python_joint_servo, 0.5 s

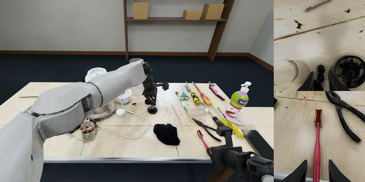R joints 4 -65 19 138 -91 -34 -56, 455 -243 25, 72 8 -69, 12 -99 1, 32. L joints 82 14 -90 -47 18 15 77, 756 -38 32, -9 -34 -94, -97 26 0, 22. Torso joints -520. Base. Camera 153 60 537, 81 0 -58, 0 -100 0
right.servo_j([0.068, -1.126, 0.330, 2.413, -1.583, -0.593, -0.974])
right.gripper.move(0.032)
left.servo_j([1.439, 0.237, -1.570, -0.824, 0.321, 0.268, 1.344])
left.gripper.move(0.022)
torso.move(-0.520)
base.move(0.000, 0.000, 0.000)

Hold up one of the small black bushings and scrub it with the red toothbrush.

right.servo_j([0.049, -1.143, 0.364, 2.401, -1.596, -0.574, -0.970])
left.servo_j([1.427, 0.236, -1.573, -0.826, 0.321, 0.268, 1.334])
